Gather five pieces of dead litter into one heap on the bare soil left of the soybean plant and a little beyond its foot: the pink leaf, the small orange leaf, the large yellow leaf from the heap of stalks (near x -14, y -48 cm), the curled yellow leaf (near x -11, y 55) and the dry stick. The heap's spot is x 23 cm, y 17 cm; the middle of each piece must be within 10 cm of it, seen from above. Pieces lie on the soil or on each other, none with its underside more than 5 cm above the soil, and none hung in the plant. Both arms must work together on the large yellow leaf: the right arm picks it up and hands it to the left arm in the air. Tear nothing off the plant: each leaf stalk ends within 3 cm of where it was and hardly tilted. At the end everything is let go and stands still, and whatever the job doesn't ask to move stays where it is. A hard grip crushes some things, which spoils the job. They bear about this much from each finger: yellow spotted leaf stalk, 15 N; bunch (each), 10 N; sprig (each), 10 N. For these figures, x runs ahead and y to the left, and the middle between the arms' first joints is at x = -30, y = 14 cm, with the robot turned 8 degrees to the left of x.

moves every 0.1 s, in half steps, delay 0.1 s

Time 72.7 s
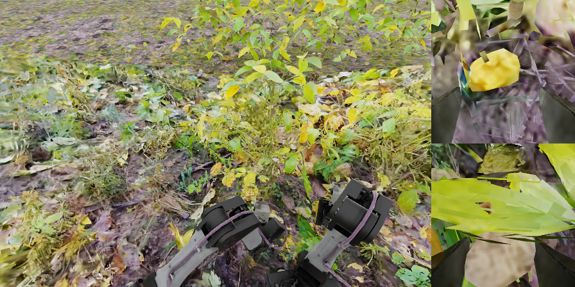C544 R611725371517571568597500475058 L542746372509562578599501488071

L485520511
L486520505
L484522503
L486522503
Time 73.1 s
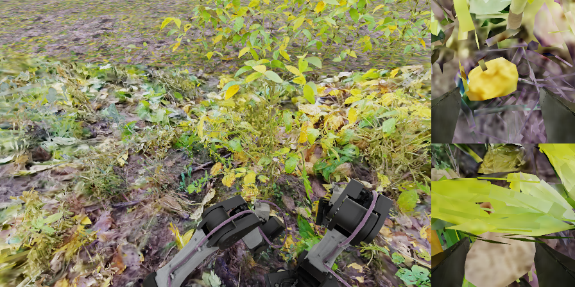C544 R611725371517571568597500475058 L542746373509561579599501488071

L486522503
L486522501494502504494
L488522501494502504494
L488522497494502504488
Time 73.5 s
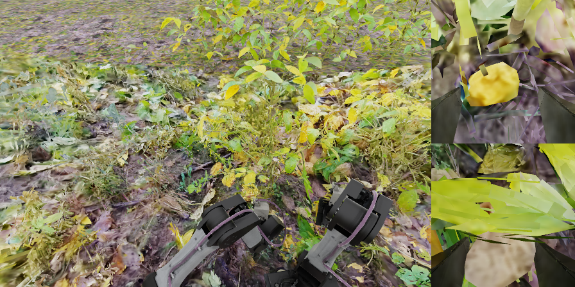C544 R611725371517571568597500475058 L542746374510561579599499489066

L484520495496502506488
L484520495496502506488
L481520493495502508488
L481518493495502508488
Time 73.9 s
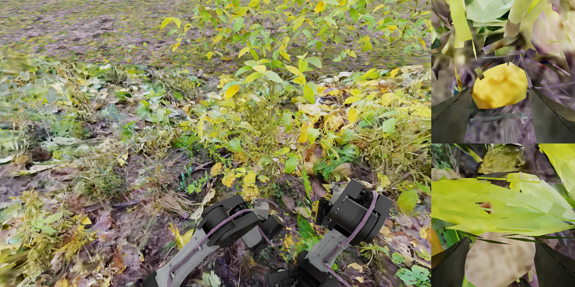C544 R611725371517571568597500475058 L543746375511561579599497489048

L481518493495502510488
L481518493495502510488
L481518493495502510494
L481516493495502508494
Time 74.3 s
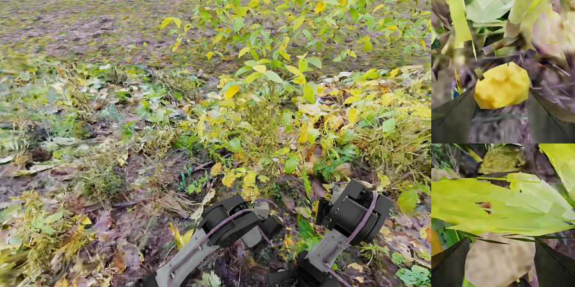C544 R611725371517571568597500475058 L543747375511561579599497489046

L481516493495502508494
L481518493495502510504
L481518491495502510500
L481516491495502510500
L500500500500500500500
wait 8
L495490490
L491476481
L486464475
L484452467
L480438470502502498500
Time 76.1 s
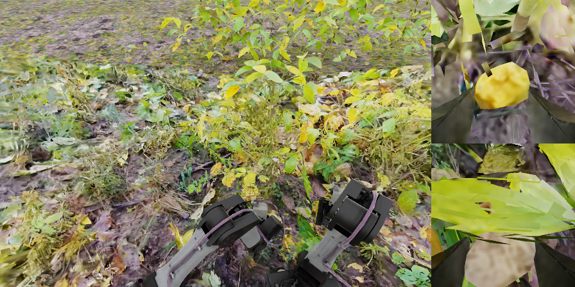C544 R611725371517571568597500475058 L539747372508563577599500489046

L478428474504504496500
L459422479504508494500
L445418484504512494500
L430422493504518496500
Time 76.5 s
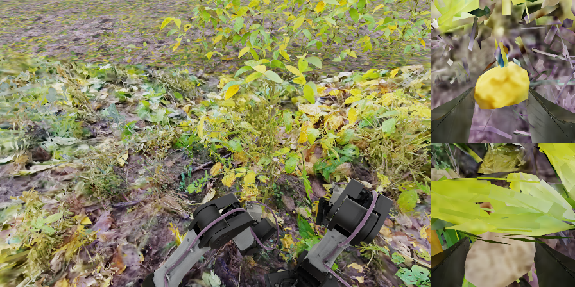C544 R611725371517571568597500475058 L530741367509564576599501487046

L419430504506520498500
R489496485506506504500 L413440516506526500500
R480490470511510509500 L410448523506534502500
R455484455513516517500 L407458543506542500500
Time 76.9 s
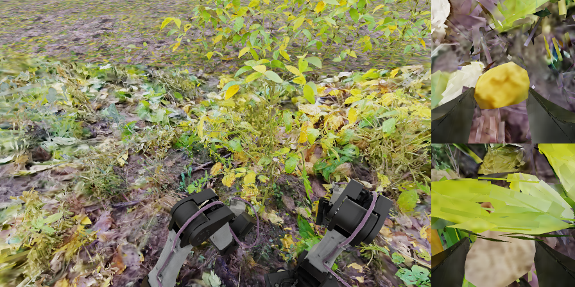C544 R611724370519570569596500474058 L513735369515564576598500481046

R438480447514520525500 L408464555506550500500
R409478455506524531500 L423472570506558500500
R390476464497528536500 L442472580508564501500
R382478475492530531500 L487472595510562499500
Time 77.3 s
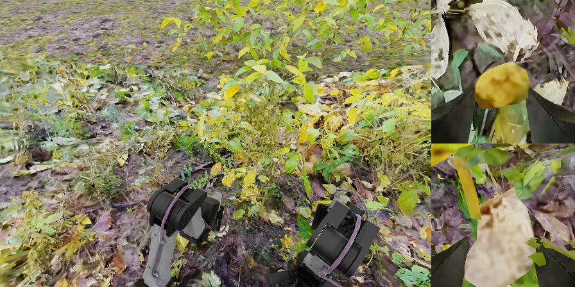C544 R597719362516571569593512466058 L492735381525565572595499468046

R385482479488536525500 L520476608510556499500
R397492480489538517500 L546482608508548499500
R411498479491540513500 L552482608506538498500
R425498484499538508500 L552486604508530499500
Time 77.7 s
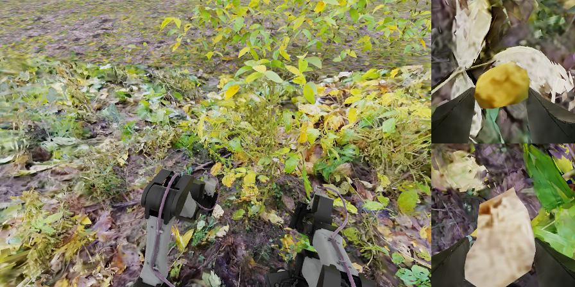C544 R574716359510577563591519463058 L494736399539566564586498450046

R430496491508536505500 L551492596508524497500
R430492495514530505500 L548504578508516499500
R430490499516526505500 L545514564508512499500
R417486508520522503500 L540512549506508498500
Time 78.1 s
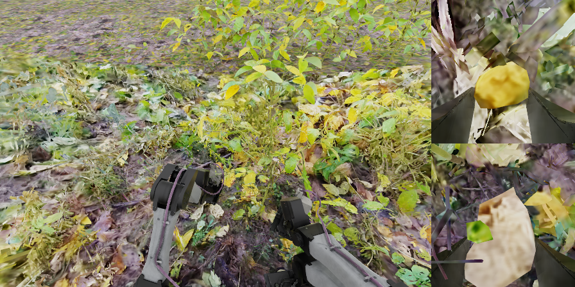C544 R557715356508576565590522463058 L499741413543565562583499444046

R402480517522516500500 L539506537506508498500
R389474532528512498500 L540498533506506498500
R382472543532510496500 L540504531506506498500
R398472549530510496500 L535502517504506500500
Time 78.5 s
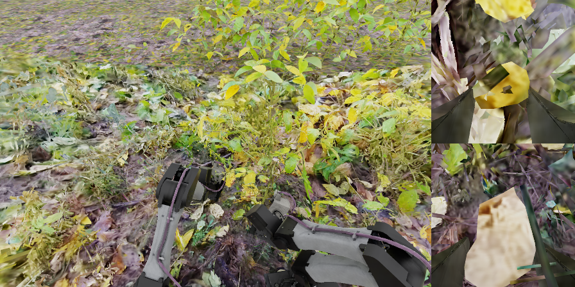C544 R537715357507572569593520470058 L502744419544564563582499443046

R414472548529510494500 L526502504
R441472544524512496500 L520502496500504500520
R457478539518510495500 L521502494500504500520
R480484527514510497500 L519502493498504502514
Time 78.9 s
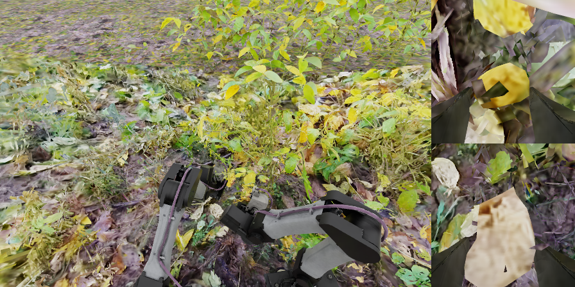C544 R524712363509565575593521470058 L504744420545563563582499442065

R493490518510506497500 L513502493
R501494510508506497500 L510502495
R503498508508504497500 L508502495
R502498506506504496500 L508502495
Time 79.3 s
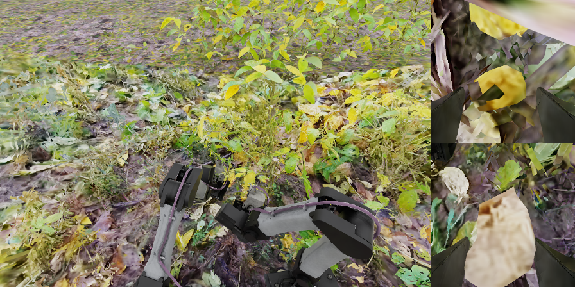C544 R523711364510564576593522470058 L504744421544563563582500442066

R504498506506504496500 L508500495
R502498506506502496500 L506500494
R502496504 L504500496
L504500496
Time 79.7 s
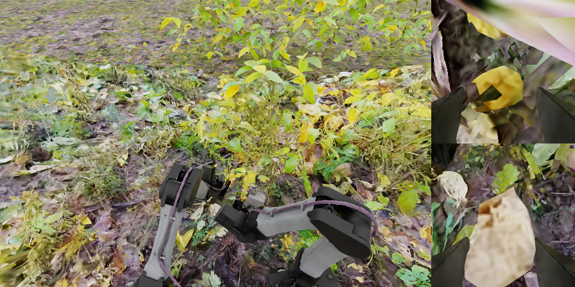C544 R524711364512561578593520469058 L505744420544564563581501442066

L504500496
L502500496
L502500496
L504500496
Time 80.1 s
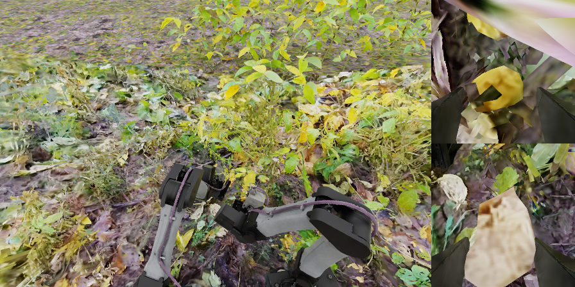C544 R524710365513561578593521469058 L505744420544564563581501442066

L504500496
L502500496
L495486488
L486470477
L461450453
L438430441500496498500
L404414443502486498500
L373398458506476498500
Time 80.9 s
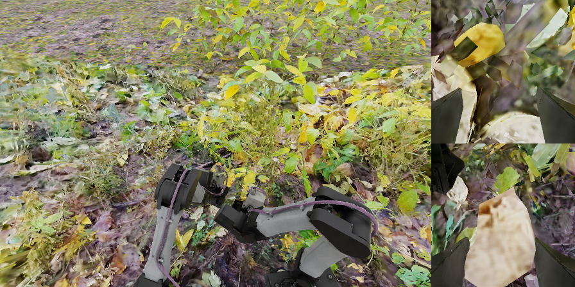C544 R524710365513561578593521469058 L499742405546570555580494440066

L349392475506466500500
L341396482504460500500
L339404480502456500500
L337410476500452500500
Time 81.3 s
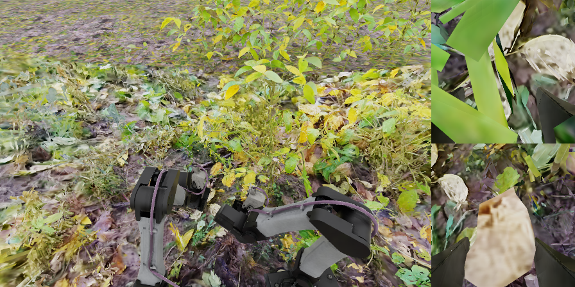C544 R524710365513561578593521469058 L476732396535574557590490457066

R481502509500502498500 L340412468498448502505
R464500519500504494500 L342414462498446502505
R441498540503508488500 L341418454496444506508
R430496555507510482500 L339422448495444510505
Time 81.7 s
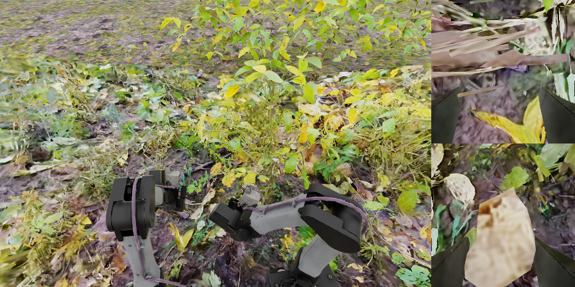C544 R517710368515561578593517468058 L452723385522581555597485483072

R412496578509514483500 L338428444495446516507
R405496591511516483500 L336432444494448522505
R404508603511518483500 L349438453496454526508
R408520609511518483500 L358436467500462530505
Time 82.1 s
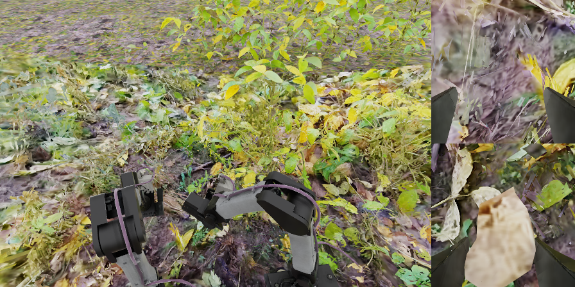C544 R498711381524557579593509465058 L432718371507588546598486512082

R423542617511520483500 L381436485504472528505
R437558620511520483500 L398442492506478529500
R465576622511518483500 L424450502508486525500
R485588625511516483500 L441454508510492523500
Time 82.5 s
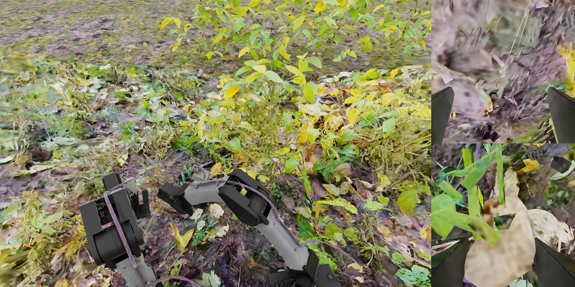C544 R481720399534551579590505458058 L421715367498590543597491523086

R521586618507514481500 L451456512512494521500
R546580610503510480500 L453456515513494519500
R556560588501506482500 L455456515513494519500
R555544570497502484500 L455456515513494519500
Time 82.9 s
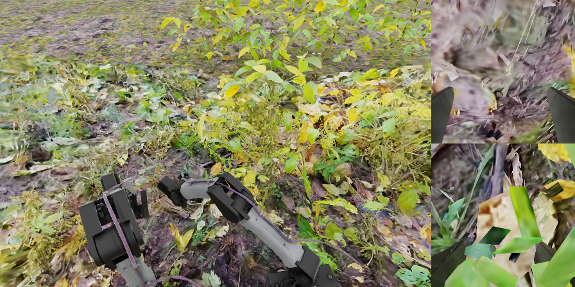C544 R482734417541547578588504452058 L420714366496590543597493524086

R548534550497500484500 L463464513511496517500
R541530539495500486500 L475478510505498510500
R538534529495500488500 L488492505
R538536527495502490500 L494498504
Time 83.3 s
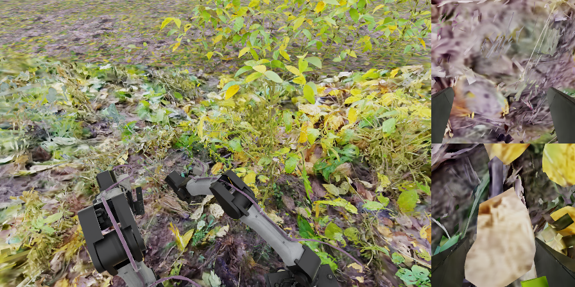C544 R485737424541545579588503453058 L415710368489588547597498525086

R539534517495502490500
R535530511493502489500
R536530505493504489515
R534530503493504491515
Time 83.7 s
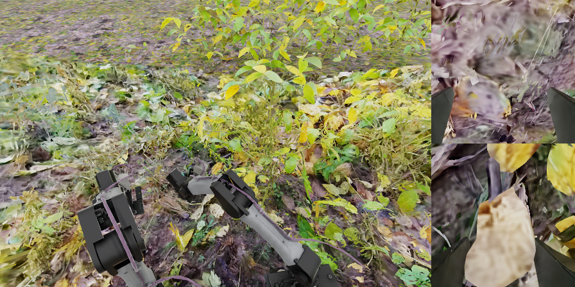C544 R486737426541544580588502453062 L415710368489588547597499525086

R532528502493504491510
R528522504494504494500
R522516504496502494500
R512508501
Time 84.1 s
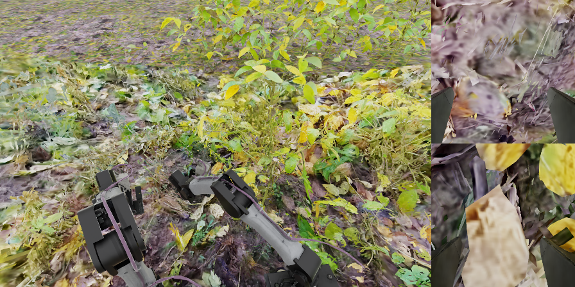C544 R489741427544545578587499452072 L415709368489588547597499525086

R504502498
L502504498
hold
hold
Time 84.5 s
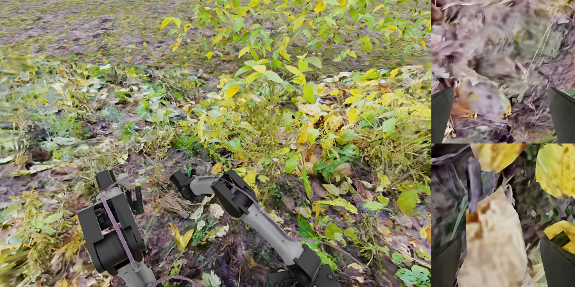C544 R489741427544545578588498452072 L415709368489588547597499525086

hold
R502502496
hold
hold
